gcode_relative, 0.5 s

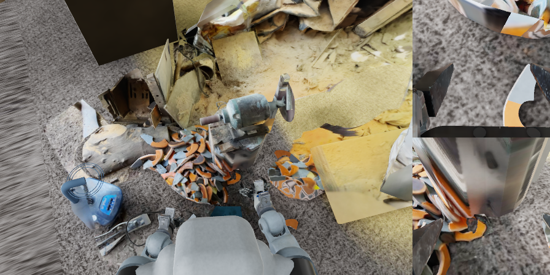R 427 -209 245, 81 11 -57, 14 -99 1, 101. L 302 178 159, 58 -10 -81, -18 -98 -1, 80. Camera 0 11 1560, 45 -1 -89, -5 -100 -2

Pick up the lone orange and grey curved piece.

T2 G91 G1 X-43.2 Y-16.4 Z-47.7 A1.0 B8.5 C-1.1 S69.1
